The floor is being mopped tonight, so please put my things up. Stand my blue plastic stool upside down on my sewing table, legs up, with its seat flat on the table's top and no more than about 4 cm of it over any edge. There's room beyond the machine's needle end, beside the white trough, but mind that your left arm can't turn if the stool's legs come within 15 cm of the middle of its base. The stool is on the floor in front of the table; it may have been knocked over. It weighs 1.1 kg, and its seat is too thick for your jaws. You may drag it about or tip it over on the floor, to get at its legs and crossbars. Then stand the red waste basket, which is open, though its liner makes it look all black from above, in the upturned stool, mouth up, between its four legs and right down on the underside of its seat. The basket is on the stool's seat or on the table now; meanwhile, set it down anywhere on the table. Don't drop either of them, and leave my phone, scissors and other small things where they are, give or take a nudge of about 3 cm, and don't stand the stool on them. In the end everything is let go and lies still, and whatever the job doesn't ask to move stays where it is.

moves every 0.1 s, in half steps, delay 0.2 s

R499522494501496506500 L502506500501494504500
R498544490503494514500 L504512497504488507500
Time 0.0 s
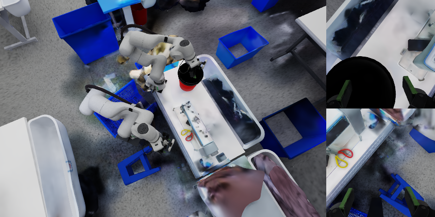C571 R511805280543588480461498408085e380759354 L576806435543589482459501409086e433760477

R494588479505486525500 L504538489506472519500
R491622465505480536500 L506562478510458529500
R489654453507476544500 L507566472516444538481
R489670447507472545500 L508560468519434545481
R489680443505472546500 L512536469520430549469
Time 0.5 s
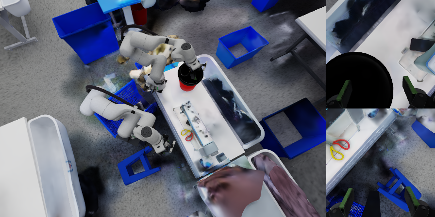C571 R508823277529595486469496405085e389751348 L576815433534594495478502402078e440753470

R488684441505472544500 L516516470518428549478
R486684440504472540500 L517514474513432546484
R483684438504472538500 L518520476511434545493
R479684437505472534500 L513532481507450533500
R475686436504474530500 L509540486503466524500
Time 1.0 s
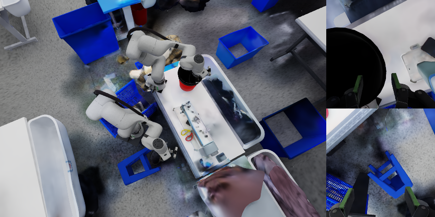C571 R504856269508599492485493401085e414738333 L576821431506599514518513402047e456741457

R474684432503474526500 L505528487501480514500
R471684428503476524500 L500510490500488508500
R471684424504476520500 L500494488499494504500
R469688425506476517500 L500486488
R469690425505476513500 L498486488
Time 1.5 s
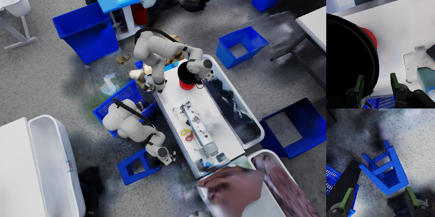C571 R499885262497600495498495400085e443736316 L577828431496599516526516405047e467736454

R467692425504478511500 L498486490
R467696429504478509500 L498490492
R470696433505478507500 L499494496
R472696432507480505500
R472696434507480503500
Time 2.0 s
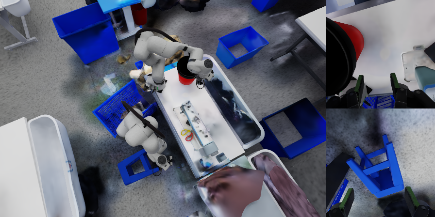C571 R490920250490599497513499401085e473755291 L577826429496599515527516405047e467736453

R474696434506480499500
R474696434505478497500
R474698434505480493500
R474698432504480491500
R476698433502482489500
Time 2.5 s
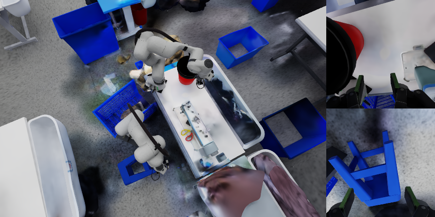C571 R482953241489599500523503403085e479785268 L577826429495599515528516405047e467736453

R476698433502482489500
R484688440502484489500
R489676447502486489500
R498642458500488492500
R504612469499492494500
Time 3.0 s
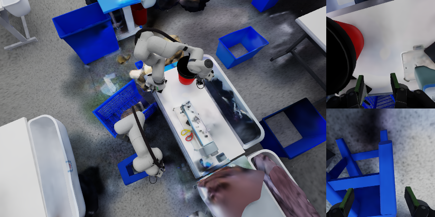C571 R475982233492600502531504405085e473811257 L577826429495599515528516405047e467736453

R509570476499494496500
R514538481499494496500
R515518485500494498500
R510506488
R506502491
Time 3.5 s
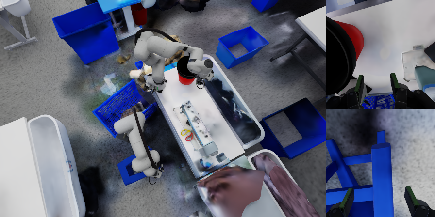C571 R475995230495600501533503406085e469826255 L577826429495599515528516405047e467736453

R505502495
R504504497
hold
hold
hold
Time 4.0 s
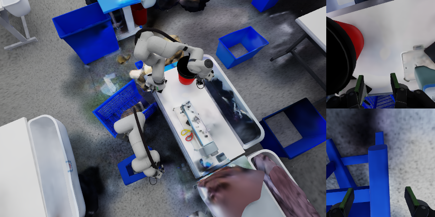C571 R476995229495600501535503406085e469827255 L577826429495599515528516405047e467736453

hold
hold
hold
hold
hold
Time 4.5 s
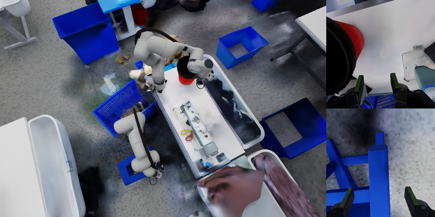C571 R476996229495600501535503406085e468829255 L577826429495599515528516405047e467736453

R500508500 L498500511
R498518502 L496502523
R498544502 L493504548
R496568503 L490506571
R496588501 L485512599
R496602499 L482516616
R497594496 L482542604
R500580492 L484566585501504494500
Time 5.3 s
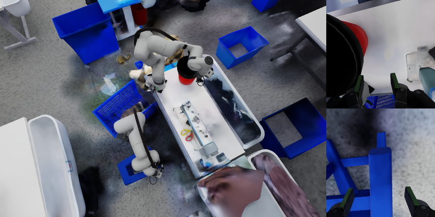C571 R475999230494600503535504406085e467836257 L576827439493599514529515406047e466737454

R502554489 L487584556503506493500
R506532489 L489590539503506495500
R506514489 L493574526503506495500
R504506491 L498558521503506495500
R503502495500500500460 L502536518503506495500
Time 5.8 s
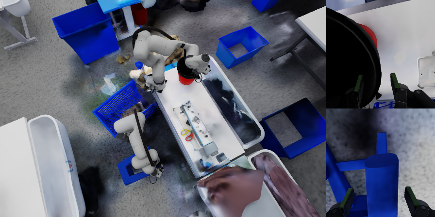C571 R475999230495600502535503406085e464847259 L574841449493599514530515406047e464737454

R502500498500500500460 L505520515503506495500
R500500500500500500460 L505510515501504496500
R500502502500500500460 L507506515501504496500
R500502502500500500460 L505506513501504496460
R500500500500500500460 L505504513501504496460
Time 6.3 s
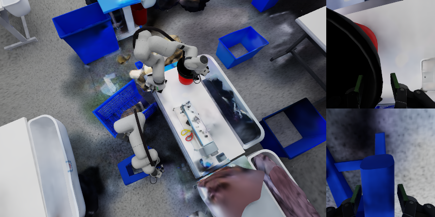C571 R475999230495600502535503406052e464847260 L573843450494599514530515406046e465737454

R500500500500500500460 L502504512502504498460
R500500500500500500460 L502502508502504498465
R500500500500500500460 L499500504502502498474
L498500502500502500483
L498498500500500500492
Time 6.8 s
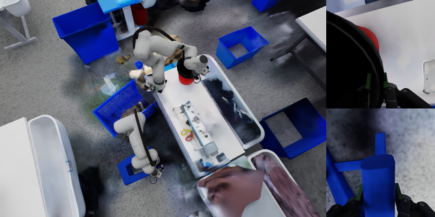C571 R475999230495600502535503406050e464847260 L574844451495599515528516405008e465737454

L498498500500500500495
L498498498500500500495
L498498498500500500495
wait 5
R500484492501500496490 L500480498
R500470482502500491490 L500460500
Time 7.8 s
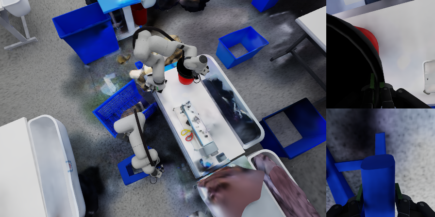C571 R475999230495600502534503406050e462846258 L574844452496599515528515405004e464737454

R507436466504500481490 L502418510
R513402453507500472490 L506376519500496502495
R526366446510498457490 L521354555500490502495
R540342447512496447490 L536350589500484502495
R554330456512496438490 L533374632500476502495
R563330469513496434490 L524400658501470504495
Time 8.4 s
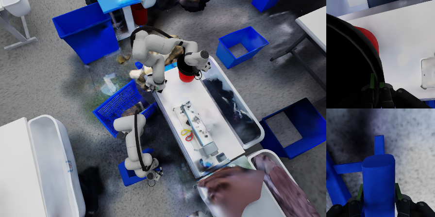C571 R477999222513599506533501406049e444841253 L576828456497599514531514406004e460739454

R572338483511494433490 L492412665501468506495
R579348496511492433490 L467414662502470508495
R581364506508492439490 L444406650502470508495
R580376511507492445490 L430398640501472506495
R576394511505492456490e435496529 L417390633501472506495
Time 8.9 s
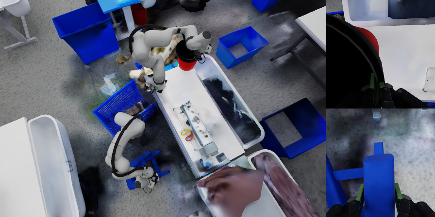C571 R485978213553584515534495406049e407834254 L572810489494599513550514415004e459739453

R570406514507492462490e461490518 L408386629501474504495
R562420516506492470490 L402384624501474504495
R556426517505492476490 L400386620501476504495
R549436519505492483490 L395386617501476504495
R543444520505494487490 L392388613501478504496
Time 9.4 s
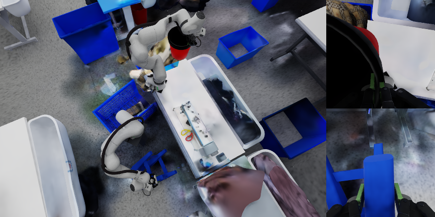C571 R491966212567572517535490407049e396834259 L556794510492599511563514423004e455741451

R537446521507494486490e502466491 L388388610501480506495
R535444524507494486490e504462489 L385388607501482506495
R537426521509492484490 L380390602501484506495
R538406517509488484490 L377390598501484506495
R541356510510484480490 L374390593501486506495
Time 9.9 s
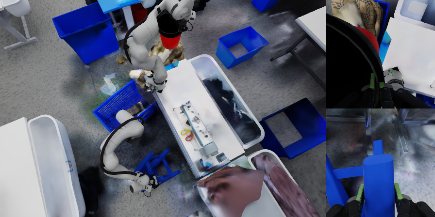C571 R494961211573566518536487407049e394833260 L533777530491599510572513432004e453742449

R544314505512480477490 L371390589499488506495
R542280506514476479490e484370491 L376396582499490506495
R535264513515474483490e488350490 L382400575500492508495
R524262520513470493490 L408416559500494508495
R515266524510470500490 L430428547500496510495
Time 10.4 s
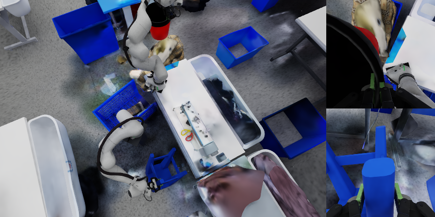C571 R500932204581553526541482411049e391823261 L505760546492599510577512437004e453742450

R512270530511470506490 L465446529500496510495
R511276533512474508490 L489460518500498510495
R516280540514476509490 L505470513500498508495
R521282543515480511490 L508474511500498508495
R528284549515482511490e528344527 L508476509500498508495
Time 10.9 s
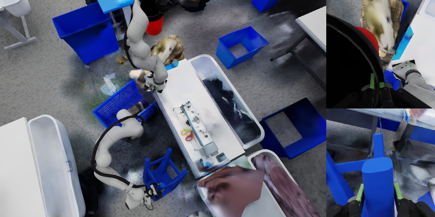C571 R501895200577551537554479418048e390803261 L497756550491599510577513438004e455741452

R533284553515482511490e535348532 L505476507500498508495
R538286556513484512490 L505478507501500506495
R540290555513486514490 L505482505
R542292557511488514490 L503488504
R542296557511490514490 L500494498
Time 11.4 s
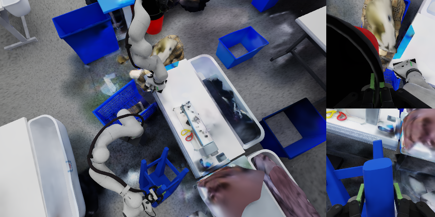C571 R504861201574550545561479423048e392786265 L498753551489599509577515438004e457740453

R544300556511492514490 L497498496
R545302552511492514490e556388544 L497500496
R544318548511494514490e559396541 L497502496
R546330546511496512490 L499504496
R545354540509498513490 L499504496
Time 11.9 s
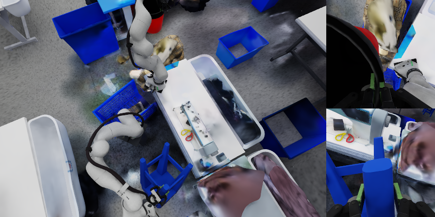C571 R510824207570551550566480428048e396771271 L498752552488599510577516439004e459739454

R542370538509500513490 L499504496
R537394533510502510490 L500504498
R535410530510502510490 L500506498
R529434525512502510490 L502506498
R525454522512504508490 L502506500
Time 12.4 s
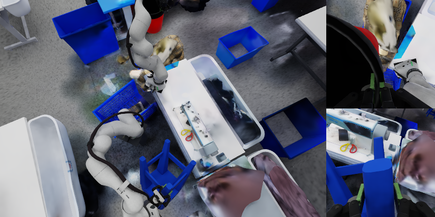C571 R514807210568552551568480430048e400764275 L498752551488599510577516438004e458739453

R524464518512504508490 L502504502
R524468518510504508490
R524470518510504508490
R524470518510504508490
R524472516510504508490
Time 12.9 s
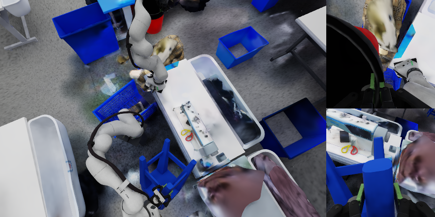C571 R514805211568552552569481430048e401762275 L498753551488599510577516438004e458740453

R518480511505502507490
R511490504
hold
R497504495
R493506493
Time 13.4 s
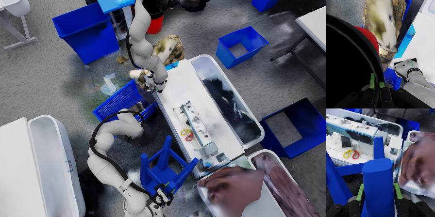C571 R518800214566553553569486429048e404759276 L498753551488599510577516438004e458740453

R495508495
R495506497
hold
hold
R503498504
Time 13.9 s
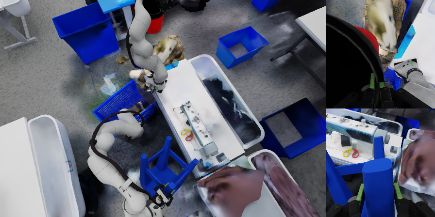C571 R516801213566553553568487428048e404759277 L498753551488599510577516438004e458740453

R503498504
R502498502
R507486507
R512474510
R517456515
R522440518
R527420523
R532408528502500502490
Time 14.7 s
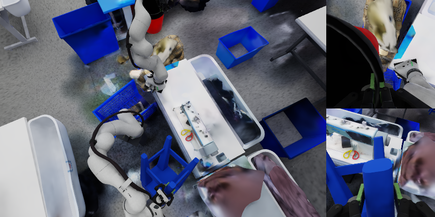C571 R518797214567552554569485429048e404759277 L498753551488599510577516438004e458740453

R540392535
R545382540501500506490
R557366548500502508490
R566356552498502509490
R573348559498502509490
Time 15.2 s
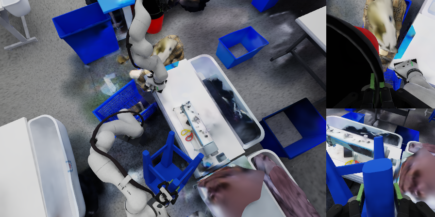C571 R526775223566549557571485431048e409755278 L498753551488599510577516438004e458740453

R578346562498504509490
R583348567497504507490e580452533
R585352569497506507490e584456530
R590358572497508507490
R592362573497508507490
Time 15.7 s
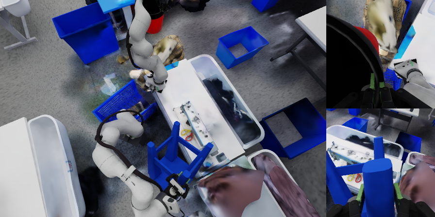C571 R539749236563549559573485434048e418750281 L498753551488599510577516438004e458740453

R595368579497510505490
R598370582499510504490
R603380585499512504490
R608386589499512504490
R608396592498514502490
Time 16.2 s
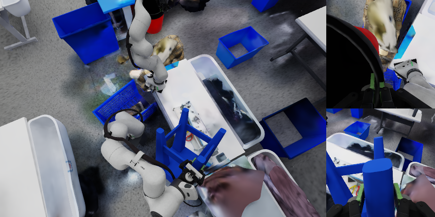C571 R556725256561551560575486436048e433746285 L498753551488599510577516438004e458740453

R609400596498516502490
R608408599498518502490
R608412601496520501490
R609420605498520498490
R608424609497520496490
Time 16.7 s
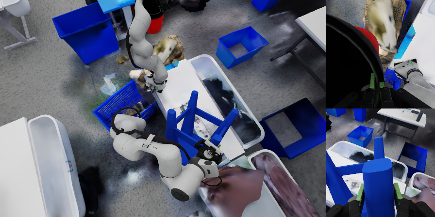C571 R573708282559552562577488437048e451745290 L498753551488599510577516438004e458740453

R603432616499522496490
R600438621499522496490
R595446626501522496490
R590452631501522494490
R586462636501520494490
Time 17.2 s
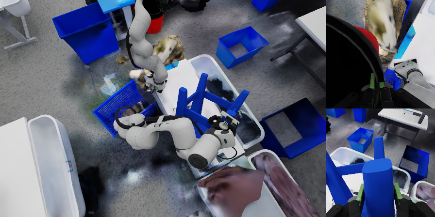C571 R588699312559554561576488437048e466745299 L498753551488599510577516438004e458740453

R583470638499520494490e541498571
R581480641499520494490
R580486643500520492490e530500569
R580492643500520490490
R579500641500520490490
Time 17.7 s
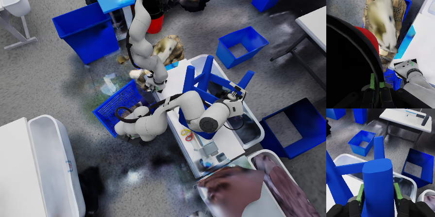C571 R600697348558554561576489436048e475745313 L498753551488599510577516438004e458740453

R579514641500520490490
R582524643500518490490
R582532645502516489490
R582538645502514489490
R582546645504514487490
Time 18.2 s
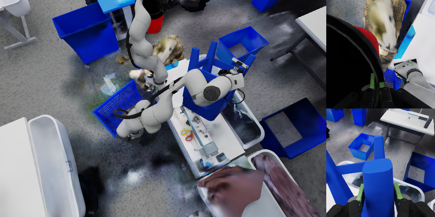C571 R607701377560554559574489434048e480747323 L498753551488599510577516438004e458740453

R581550647504512487490
R574554646505510485490
R566558646505508485490
R548560645507502482490
R529564643509498482490
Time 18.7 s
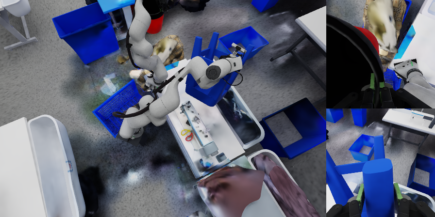C571 R616715409560554559574490433048e486751334 L498753551488599510577516438004e458740453

R497568637508490480490
R471572630508484480490
R436572617510476480490
R409572604511468482490e448454453
R395568578508468480490e442450444
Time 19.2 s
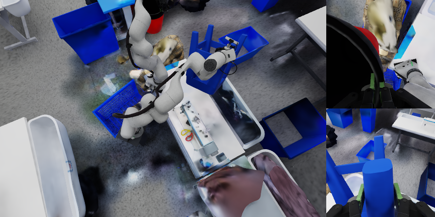C571 R612732441553546571582492444048e487752335 L498753551488599510577516438004e458740453

R389564557506470480490
R397556535504476479490
R406552521502478479490
R424542509502484481490
R436532507505486483490
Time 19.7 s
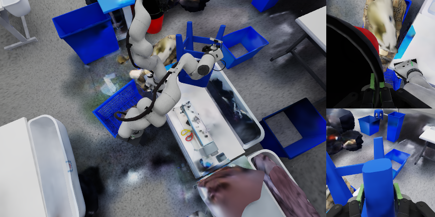C571 R590744455535540585593493465048e483749327 L498753551488599510577516438004e458740453

R454516503507490482490
R466506503509492484490
R485492499509496484490
R497484496509500486490
R507478495509502486490
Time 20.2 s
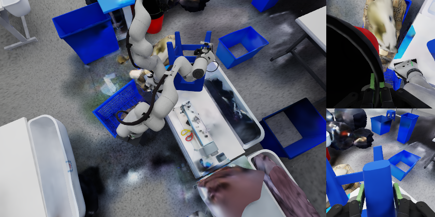C571 R581750457528540587596491473048e481748321 L498753551488599510577516438004e458740453

R509476494507504486490
R509476494507504486490
R509476494505504487490
R509480494506504489490
R507484495502504491490
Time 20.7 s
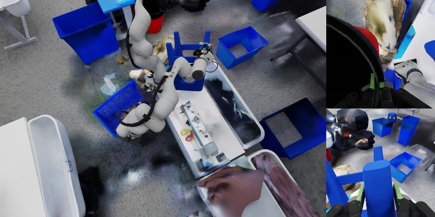C571 R580749457529537588596490473048e482748319 L498753551488599510577516438004e458740453

R505492495501502494490
R502496498
hold
hold
hold
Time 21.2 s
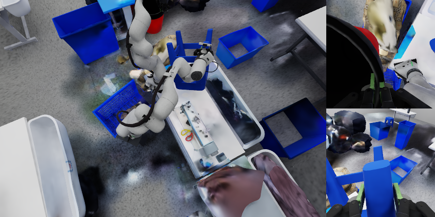C571 R581747456531535588595486472048e481748318 L498753551488599510577516438004e458740453

hold
R500520502500506500490
R501540506500510500490
R500582508500516500490
R498618511498520502490
R504628491501518504490
R511622471503514505490
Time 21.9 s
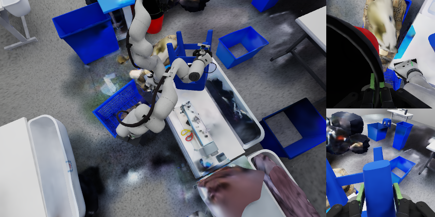C571 R581757457537533587593485466048e482749317 L498753551488599510577516438004e458740453

R516588448509510506490
R521554431514506507490
R519532423517500505490
R513520422521496504490
R509522425521496502490
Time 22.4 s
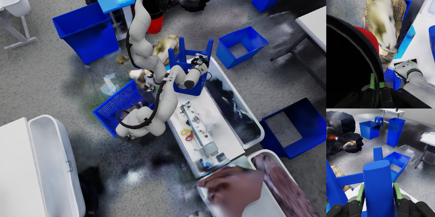C571 R584772449542531585591490459048e484752311 L498753551488599510577516438004e458740453

R504526428523494502490
R501528433523494502490
R497532435521492502490
R496534438521492502490
R492534438520492500490
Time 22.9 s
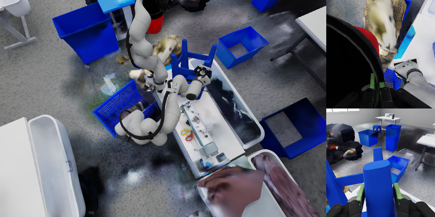C571 R589777431543521588590499457048e488764294 L498753551488599510577516438004e458740453

R490538441520492500490
R489538443522490500490
R487542445522490498490
R485544448522490498490
R482546451520490498490
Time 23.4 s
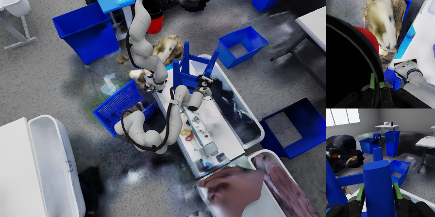C571 R593783418543512590590506456048e490778281 L498753551488599510577516438004e458740453

R482548453520490498490
R480548461518490498490
R477548468516488499490
R473544479514486497490
R471540487512486498490
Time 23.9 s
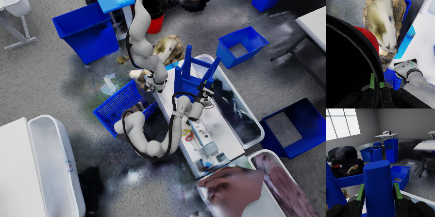C571 R596791404544502590589513456048e490796271 L498753551488599510577516438004e458740453

R467536496509486496490
R466532503507486496490
R465530509505486497490
R466530513504486499490
R465526521502488500490
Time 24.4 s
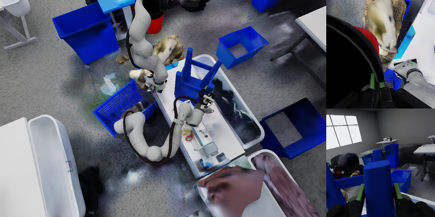C571 R597795397544495590589516457048e488809267 L498753551488599510577516438004e458740453

R463524528500488500490
R462522532498488500490
R462520534496488501490
R462520534496488501490
R462520534496488501490
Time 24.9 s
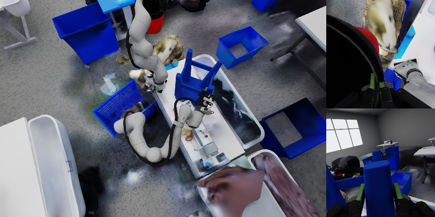C571 R598796395544492589589516458048e487813266 L498753551488599510577516438004e458740453

R464520534496488501490
R467520531496488501490
R474514524498490500490
R486506513
R496498503
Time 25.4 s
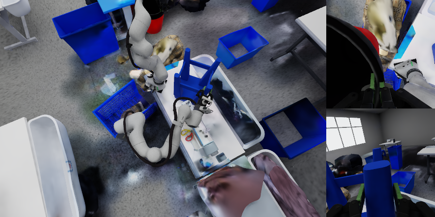C571 R593798399540494592591515462048e487813266 L498753551488599510577516438004e458740453

R504494497
R505492497
R505492497
R505492497
R505492497
R505492497
R504492497
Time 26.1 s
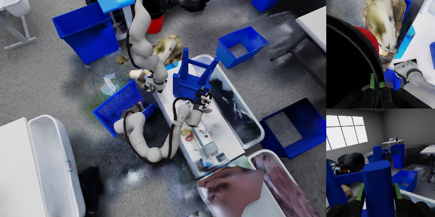C571 R592799400538494592592515463048e487814266 L498753551488599510577516438004e458740453

R504492497
R504492497
R504492497500502502538 L512490479
R504492497500502502538 L522482459
R504492497500502502538 L543468420
